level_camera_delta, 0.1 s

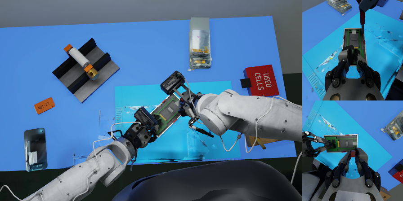R 105 906 229, -31 89 34, 72 -1 69, 11. L 21 968 178, 64 44 63, 70 0 -71, 0. Camera 1005, 0 97 25, 100 0 0

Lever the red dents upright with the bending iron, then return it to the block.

R511500488510500511489 L496511494498500502500
